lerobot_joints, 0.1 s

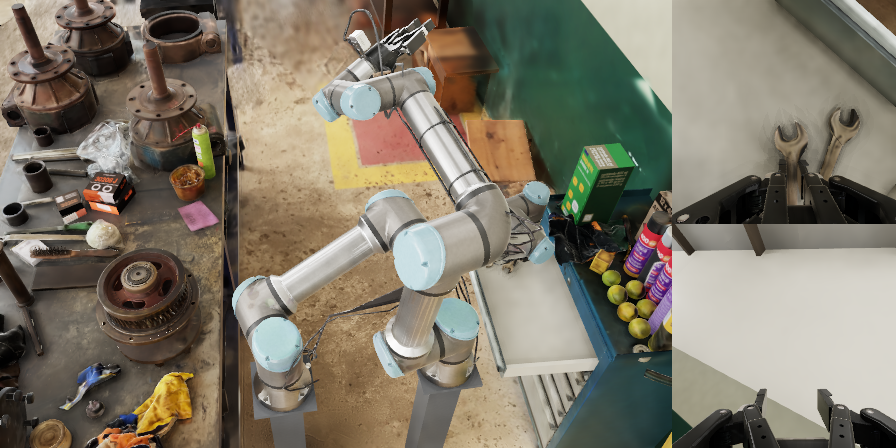R joints 105 -97 84 -50 155 -88, 485 -206 1403, 42 -83 37, -87 -25 43, 56. L joints 16 -23 43 -110 -90 -20, 368 -566 601, 0 0 -100, 81 59 0, 15. Camera -790 202 2138, 67 -10 -73, -15 -99 0
{"right_j1.pos": 104.9, "right_j2.pos": -97.1, "right_j3.pos": 84.0, "right_j4.pos": -49.7, "right_j5.pos": 154.9, "right_j6.pos": -87.8, "right_grip.pos": 64, "left_j1.pos": 16.2, "left_j2.pos": -22.8, "left_j3.pos": 43.0, "left_j4.pos": -110.1, "left_j5.pos": -90.1, "left_j6.pos": -19.8, "left_grip.pos": 17}

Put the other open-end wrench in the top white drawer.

{"right_j1.pos": 104.9, "right_j2.pos": -97.1, "right_j3.pos": 84.0, "right_j4.pos": -49.7, "right_j5.pos": 154.9, "right_j6.pos": -87.8, "right_grip.pos": 64, "left_j1.pos": 16.2, "left_j2.pos": -22.5, "left_j3.pos": 43.3, "left_j4.pos": -110.5, "left_j5.pos": -90.1, "left_j6.pos": -19.8, "left_grip.pos": 0}
